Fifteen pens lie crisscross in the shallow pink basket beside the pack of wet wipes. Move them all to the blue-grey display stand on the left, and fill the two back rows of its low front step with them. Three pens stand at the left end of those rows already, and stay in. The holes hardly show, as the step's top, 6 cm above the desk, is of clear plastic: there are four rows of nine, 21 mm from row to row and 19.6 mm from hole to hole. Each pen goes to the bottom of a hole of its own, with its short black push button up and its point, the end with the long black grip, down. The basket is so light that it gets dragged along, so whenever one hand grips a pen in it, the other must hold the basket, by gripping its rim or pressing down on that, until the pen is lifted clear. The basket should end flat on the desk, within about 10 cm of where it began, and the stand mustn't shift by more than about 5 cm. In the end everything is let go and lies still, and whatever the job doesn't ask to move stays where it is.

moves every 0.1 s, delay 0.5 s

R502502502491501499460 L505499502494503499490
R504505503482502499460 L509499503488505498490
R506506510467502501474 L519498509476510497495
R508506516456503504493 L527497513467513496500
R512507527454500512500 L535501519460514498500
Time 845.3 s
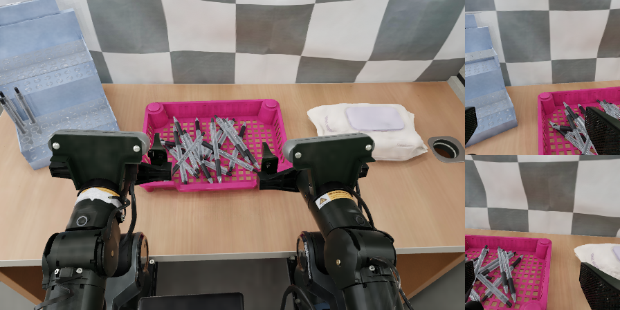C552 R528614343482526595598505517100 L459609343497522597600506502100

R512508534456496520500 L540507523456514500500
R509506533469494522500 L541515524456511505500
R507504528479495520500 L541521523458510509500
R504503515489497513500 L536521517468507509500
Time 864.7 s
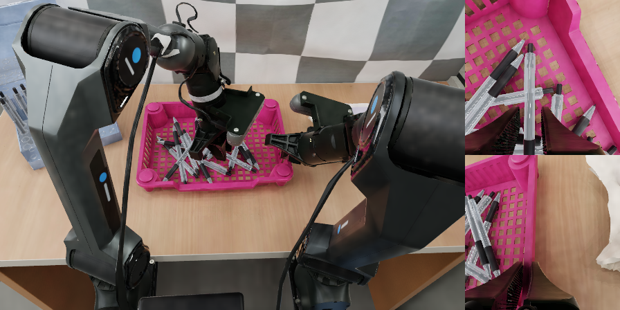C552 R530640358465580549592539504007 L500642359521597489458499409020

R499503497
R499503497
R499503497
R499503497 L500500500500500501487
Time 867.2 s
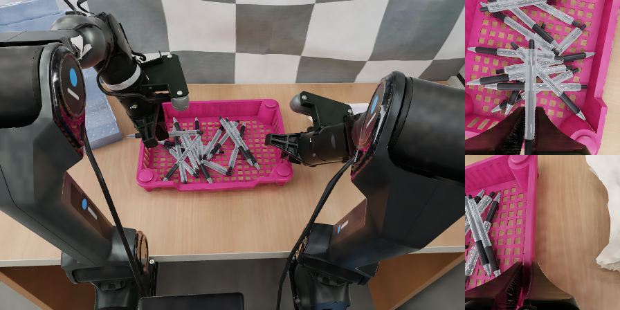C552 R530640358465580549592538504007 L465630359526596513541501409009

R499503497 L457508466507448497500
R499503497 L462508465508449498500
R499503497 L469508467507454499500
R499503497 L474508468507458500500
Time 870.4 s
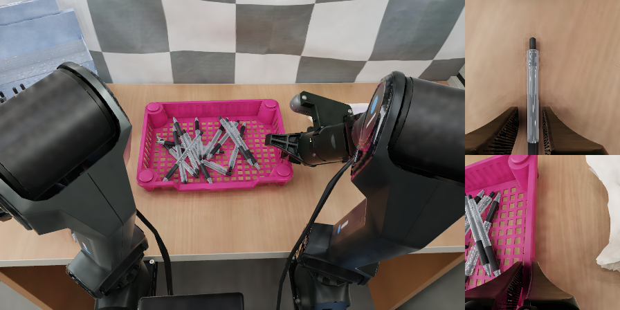C552 R530640358465580549592538504007 L427648332491597522592499539022

R499503497 L500497496478500493500
R499503497 L500498496483500494500
R499503497 L500499496489500497500
R499503497 L500499496494500499500
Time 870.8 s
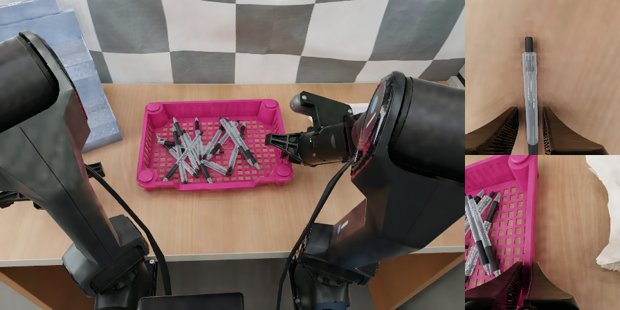C552 R530640358465580549592538504007 L427648332504600493592499538022

R499503497 L500499496496500500500
R499503497 L500500496497501500500
R499503497 L500500496497501500500
R499503497 L500499496
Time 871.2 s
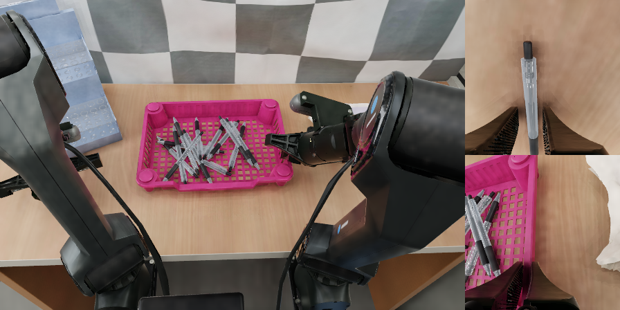C552 R530640358465580549592538504007 L426648332512596474592499539022

R499503497 L500499496
R499503497 L500500498
R499503497 L500500499
R499503497
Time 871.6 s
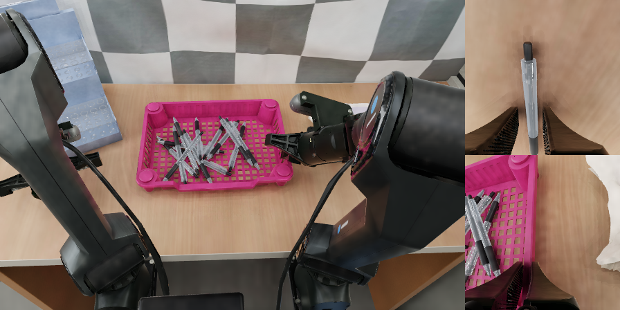C552 R530640358465580549592538504007 L426648332512596473592500539022

R499503497
R499503497 L500500500500500500484
R499503497 L500500500500500500484
R499503497 L501500501500500500494
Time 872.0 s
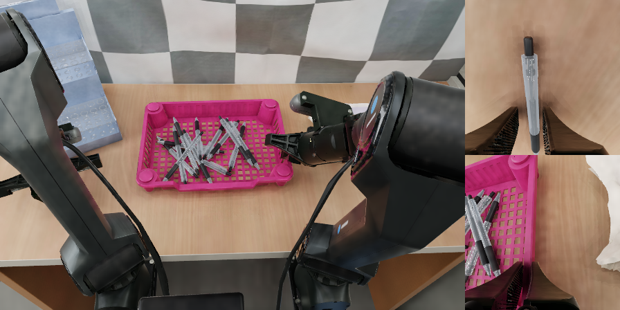C552 R530640358465580549592538504007 L427648331512595471592500538022

R499503497
R499503497
R499503497
R499503497 L500488502502500501500
